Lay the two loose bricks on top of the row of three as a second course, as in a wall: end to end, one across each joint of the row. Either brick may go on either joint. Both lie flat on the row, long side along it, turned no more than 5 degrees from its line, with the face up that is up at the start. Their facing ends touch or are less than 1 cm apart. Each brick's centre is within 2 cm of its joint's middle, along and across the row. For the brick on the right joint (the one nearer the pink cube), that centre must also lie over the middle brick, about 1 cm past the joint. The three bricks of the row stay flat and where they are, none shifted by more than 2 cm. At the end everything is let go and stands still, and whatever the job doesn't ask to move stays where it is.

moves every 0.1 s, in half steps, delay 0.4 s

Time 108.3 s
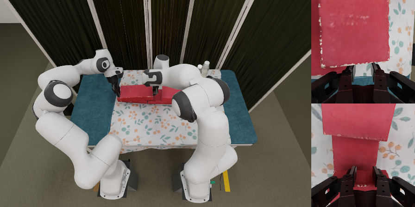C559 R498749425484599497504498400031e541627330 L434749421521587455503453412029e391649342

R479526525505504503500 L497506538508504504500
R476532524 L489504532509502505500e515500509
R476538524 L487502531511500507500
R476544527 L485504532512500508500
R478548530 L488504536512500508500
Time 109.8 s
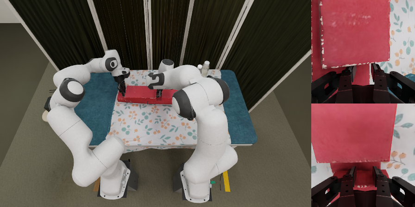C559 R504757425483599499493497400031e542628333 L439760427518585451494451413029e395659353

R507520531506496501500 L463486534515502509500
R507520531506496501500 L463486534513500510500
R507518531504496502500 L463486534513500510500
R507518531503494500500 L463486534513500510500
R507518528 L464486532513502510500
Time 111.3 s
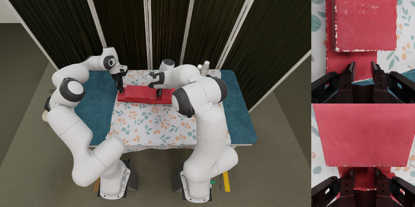C559 R504760430482598500495499400031e542631337 L434758433515589457496457410029e396658352

R505494493
R505494493
R503494495
R503494495
R503496495
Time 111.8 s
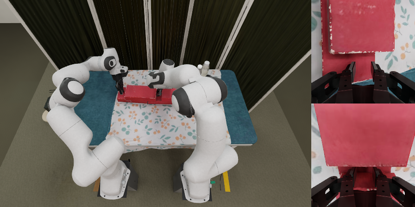C559 R504760430482598500496500400031e542631337 L434759431515588456495456410029e396658352

R503498495
R503500495
R502502496
hold
hold
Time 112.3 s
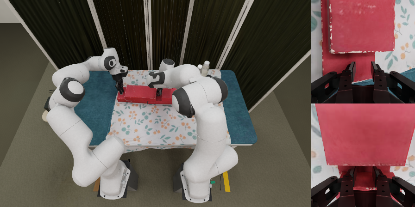C559 R504759429482598500496499400031e542631336 L434759432515589456495456410029e396658352

hold
hold
hold
R498474501
R498450501
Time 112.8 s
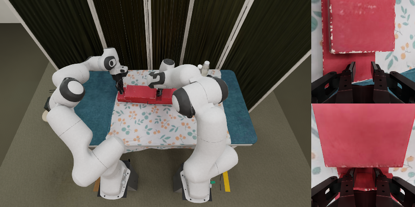C559 R505759429483598500496499400031e542630336 L434759432515589456495456410029e396658352

R497422500 L503500500
R499404498
R499416498
R499418498 L520500499
R499428498 L530498499
R499448498 L534498498
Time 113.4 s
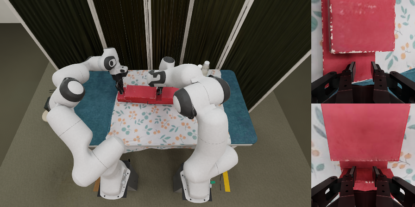C559 R505751429483599500496500400031e544628333 L434759432515589456495456410029e396658352

R498460501 L547500495
R498470504 L553500493
R497480505 L551502493
R495488507 L548502493
R495494507 L542502492
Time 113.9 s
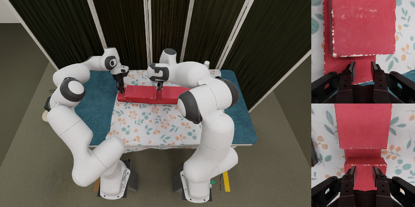C559 R505737428483598501495500400031e546623326 L437758432514589456496457410029e397658353

R493496508 L538500493
R493498508 L535500493
R495498509 L534500491
R495498509 L534502491
R496498508 L535502493
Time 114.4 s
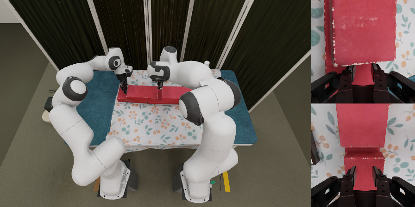C559 R505734428483598501495500400031e547622324 L443758432514589456496457410029e399658354

R496500508 L529502492
R498504507 L523502494
R497506505 L518502493
R498508504 L515500493
R498508504 L515502493
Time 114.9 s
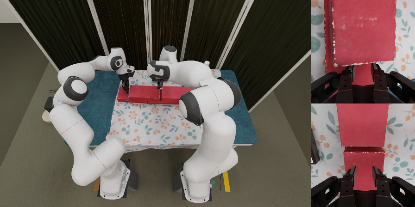C559 R505733428483598500496499400031e547622325 L447758432514589457496457410029e400657355

R498508504 L515502493
R500504503 L513502494
L510502497
L506500498
hold
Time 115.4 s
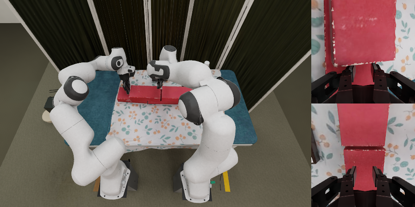C559 R504734429483599500496499400031e546622325 L448758432514589456496456410029e400657355

hold
hold
hold
L503502500
L507502499
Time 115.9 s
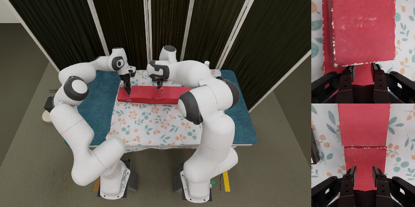C559 R504734429483599500496499400031e546622326 L449758431515589456496456410029e400657355

L510500500
L510500500
L507500499
L506502501
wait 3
L486500501
L468498502
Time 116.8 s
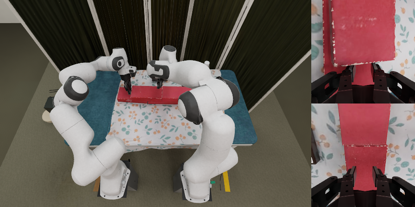C559 R504734429483599500496499400031e546622326 L450758431515588456496456410029e400658355

R500498500501500502515 L454472503500500500518
R500498500501500502515 L443444505500502500518
R502500499501500502515 L444436504500502500517
R500500497500500500522 L454416501498504501523
R500500497500500500520 L466412496500506503519
R500500497500500500520 L475414494498508504517
R500500497500500500508 L479422493498508504505e525452483
L481436492498508504500e524456486
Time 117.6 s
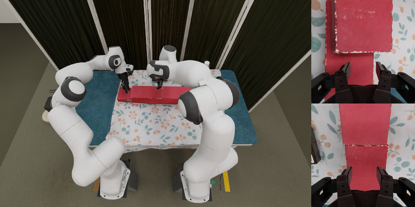C559 R504734429483598500496500400046e546622326 L445753432518588457498456410049e398656353

R500500497500500500519 L479446493498508504519
R500498497500500500519 L478456495498508504519
R500498497500500500519 L478462495498508504517
R499498498500500500506 L479466496498508504505
L481466495498506504500
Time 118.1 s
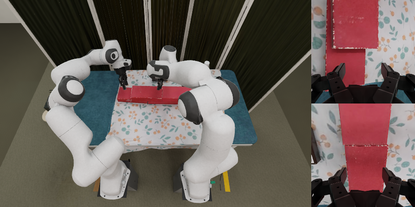C559 R504734429483599500496499400066e546622325 L444741432518588457498457410068e399651350

L482464494497506502500
L483464495497506502500
L483468495498508504500
L483474495500508503500
L485478494500508503500
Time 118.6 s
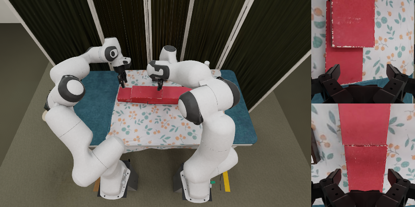C559 R505734429483598500496500400085e546622325 L444738432518589457498457410085e400649349

L485480494498508501500
L485482494497506502500
L484482493497506502500
L485484497500506503500
L489488499
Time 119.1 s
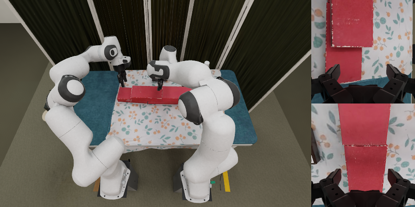C559 R505734429483598500496500400085e546622325 L444736432517589457497457410085e400648349

L492494499
L496500498
L499504498
L502506499
L503506500
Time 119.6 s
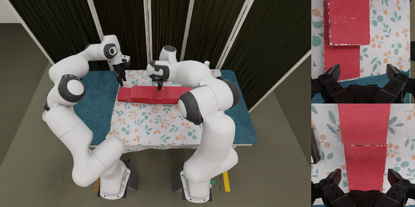C559 R504734429483598500496500400085e546622325 L442733432516589456495456410085e401647348

L503504500
hold
hold
hold
hold
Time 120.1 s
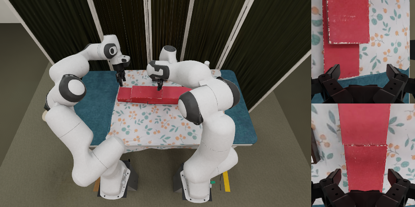C559 R504734429483598500496500400085e546622325 L441734431515589456495456410085e402646348

hold
hold
hold
hold
hold
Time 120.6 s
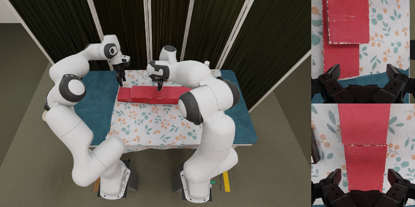C559 R504734429483598500496500400085e546622325 L441734431515589456495456410085e402646348

hold
hold
hold
hold
hold
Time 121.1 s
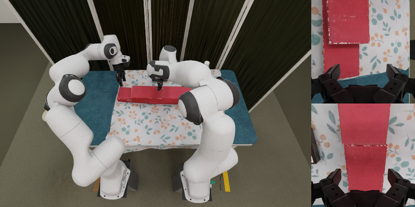C559 R504734429483598500496500400085e546622325 L441734431515589456495456410085e402646348

done
